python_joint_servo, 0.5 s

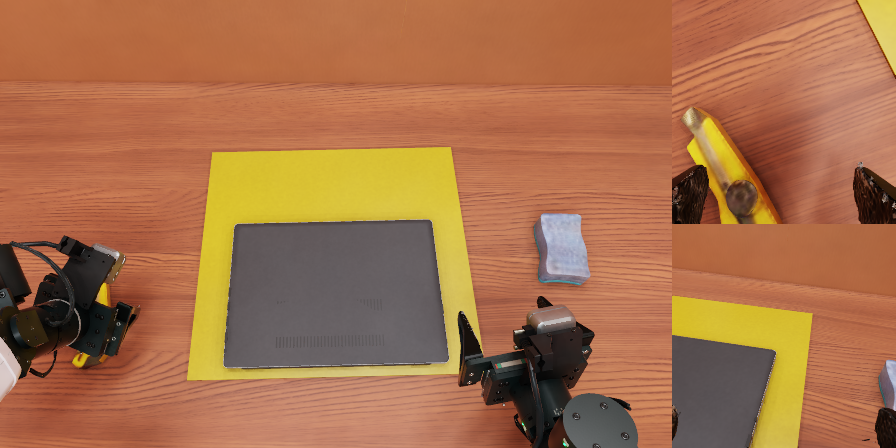R joints 20 12 5 -8 8 0, 241 -192 167, 95 17 -25, 19 -98 4, 92. L joints 26 79 36 -22 20 44, 284 327 68, 52 -13 -85, -35 -93 -7, 75. Camera 52 1 753, 47 1 -88, 1 -100 -1
right.servo_j([0.351, 0.215, 0.091, -0.141, 0.146, 0.007])
right.gripper.move(0.092)
left.servo_j([0.462, 1.379, 0.630, -0.381, 0.354, 0.769])
left.gripper.move(0.075)

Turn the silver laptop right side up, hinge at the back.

right.servo_j([0.770, 0.599, 0.193, -0.155, 0.568, -0.121])
right.gripper.move(0.064)
left.servo_j([0.492, 1.312, 0.480, -0.184, 0.614, 1.132])
left.gripper.move(0.084)
